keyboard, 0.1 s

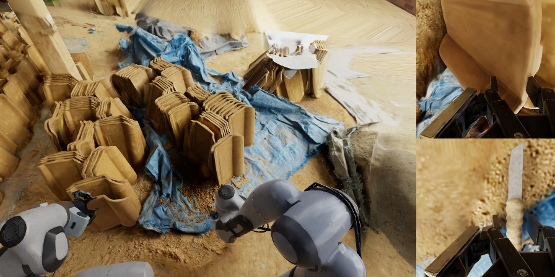R 70 1098 368, 1 100 0, -100 1 10, 39. L -482 800 336, 0 83 55, -31 -53 79, 41. Camera 1113, -1 75 66, 100 1 0

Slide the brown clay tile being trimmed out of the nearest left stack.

L> d2 r1 s10 x1
